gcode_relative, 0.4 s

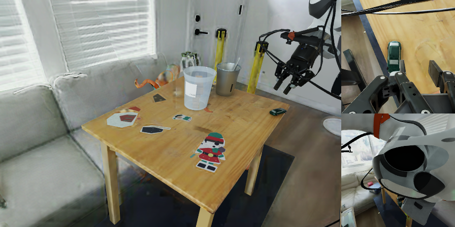R 398 -243 77, 26 51 -82, 88 -48 -2, 41. Camera 323 605 420, 48 -71 -52, -83 -56 0

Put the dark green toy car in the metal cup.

G91 G1 X-22.4 Y0.6 Z-12.2 A5.3 B-3.1 C-1.6 S40.1
